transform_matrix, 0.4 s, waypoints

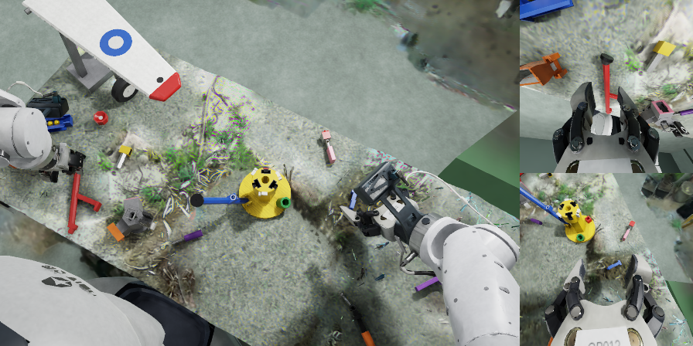R 491 -245 120, 26 77 -58, 95 -32 -1, 74. L 288 289 48, 12 5 -99, 49 -87 2, 40. Camera 176 -213 956, 30 17 -94, 48 -88 0
right matrix: 0.192 0.946 0.262 0.491 0.543 -0.325 0.774 -0.245 0.817 -0.007 -0.576 0.120; gripper: 0.074
left matrix: 0.865 0.487 0.122 0.288 0.485 -0.873 0.049 0.289 0.130 0.017 -0.991 0.048; gripper: 0.040

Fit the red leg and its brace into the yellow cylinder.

right matrix: 0.192 0.946 0.261 0.491 0.544 -0.324 0.774 -0.245 0.817 -0.006 -0.577 0.120; gripper: 0.075
left matrix: 0.865 0.486 0.123 0.292 0.483 -0.874 0.057 0.289 0.135 0.010 -0.991 0.019; gripper: 0.025
